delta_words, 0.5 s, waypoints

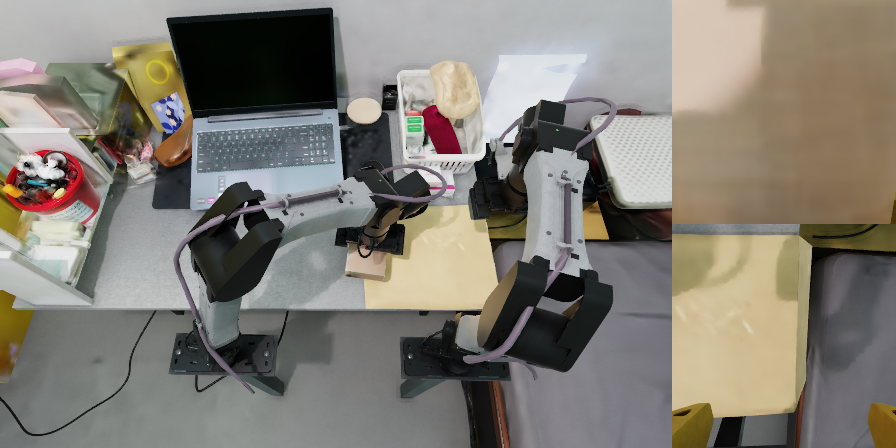R 301 680 377, 9 99 14, 99 -10 3, 78. L 51 787 363, -3 98 18, 99 5 -14, 80. Camera 857, -2 89 46, 100 2 0

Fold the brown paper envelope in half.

R left 65 down 25 near 7 tipnear 3 cw 3 tipleft 1 close 14 L left 63 up 15 away 3 tipaway 1 cw 2 tipright 2 close 10
